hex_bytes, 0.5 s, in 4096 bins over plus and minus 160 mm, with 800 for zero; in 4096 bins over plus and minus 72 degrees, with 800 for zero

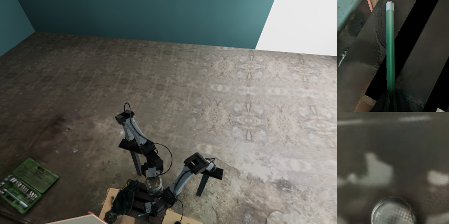R -103 1229 491, 7 93 -36, -98 1 -18, 98. L -95 1310 281, -49 86 -12, -24 -1 97, 8. Camera 1324, 0 76 65, 100 0 0

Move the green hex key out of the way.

8037FF8028008008000007E58048268007FE801B95
